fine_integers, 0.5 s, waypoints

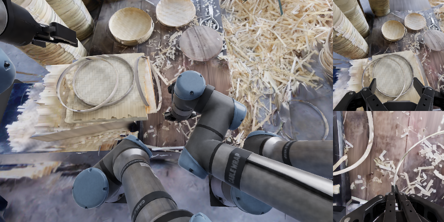R 265 -31 169, -1 3 -100, 13 -99 -3, 4. L 375 308 496, 48 -2 -88, -1 -100 2, 87. Camera 68 6 821, 34 3 -94, 3 -100 -2
26458,-3126,16940,-31031,-1999,59,410,37531,30750,49608,30254,-96,7669,8737

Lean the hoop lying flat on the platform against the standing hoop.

33791,328,27203,-25697,-1527,585,0,37531,30751,49612,30255,-96,7670,8740
